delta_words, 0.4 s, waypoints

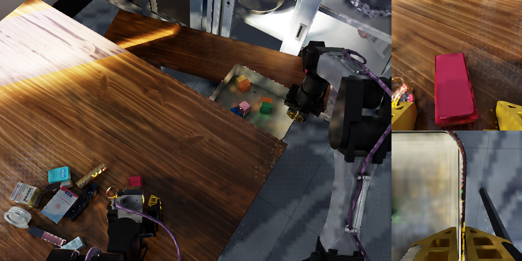R 297 844 455, -5 99 -9, 84 -1 -55, 2. L -146 796 195, -3 48 87, 100 1 3, 66. Camera 812, 0 90 44, 100 0 0

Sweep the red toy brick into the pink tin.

R left 2 down 1 near 1 tipnear 1 close 2 L right 2 away 4 tipaway 5 ccw 1 close 1
